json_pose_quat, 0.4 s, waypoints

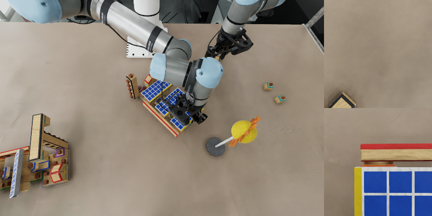R 552 165 87, -2 2 -100, -76 -65 0, 67. L 297 324 153, 0 0 -100, 39 -92 0, 77. Camera 800 5 697, -43 7 -90, 6 100 5
{"right": {"position": [0.552, 0.165, 0.087], "rotation": [0.005, -0.908, 0.419, 0.014], "gripper": 0.067}, "left": {"position": [0.297, 0.324, 0.153], "rotation": [0.000, 0.980, 0.198, 0.001], "gripper": 0.077}}

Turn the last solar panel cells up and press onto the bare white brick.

{"right": {"position": [0.551, 0.164, 0.082], "gripper": 0.027}, "left": {"position": [0.296, 0.324, 0.153]}}
